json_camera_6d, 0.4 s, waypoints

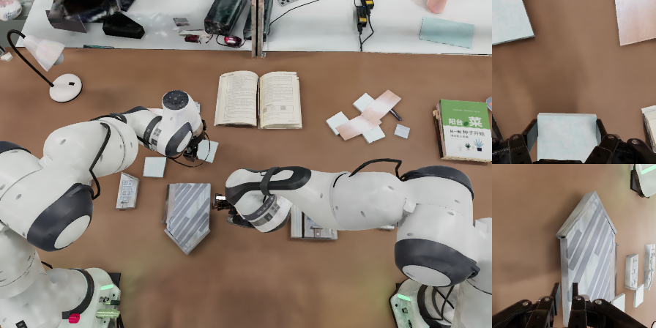R -96 143 1088, -66 28 70, -75 -25 -61, 19. L -171 -58 1177, 3 32 95, 29 -91 30, 73. Camera 1129, -1 -38 -93
{"right": {"position": [-0.096, 0.143, 1.088], "rotation": [-0.003, 0.925, -0.380, -0.752, -0.252, -0.609], "gripper": 0.019}, "left": {"position": [-0.171, -0.058, 1.177], "rotation": [-0.956, -0.268, 0.120, 0.292, -0.909, 0.296], "gripper": 0.073}}

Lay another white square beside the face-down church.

{"right": {"position": [-0.096, 0.143, 1.087], "rotation": [-0.004, 0.926, -0.378, -0.757, -0.250, -0.604], "gripper": 0.019}, "left": {"position": [-0.144, -0.017, 1.169], "rotation": [-0.996, -0.076, 0.047, 0.088, -0.927, 0.365], "gripper": 0.034}}
